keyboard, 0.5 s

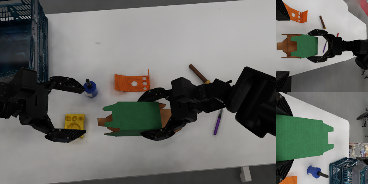R 10 815 266, -82 56 -8, -11 -1 99, 81. L -128 716 252, 83 56 8, 9 0 -100, 102. Camera 905, 0 92 39, 100 0 0

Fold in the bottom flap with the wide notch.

R> a6 r22 k1 e1 j8 x15 L> d11 r9 w2 e1 l7 x22
